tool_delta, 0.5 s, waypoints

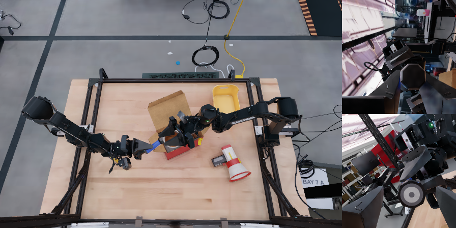R -38 768 237, -89 -9 -44, -41 58 71, 57. L -91 776 205, 99 -17 -1, 17 99 -1, 18. Camera 1032, -1 91 41, 100 2 0

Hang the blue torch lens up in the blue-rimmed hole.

R500500502499500500443 L501500500500500500482
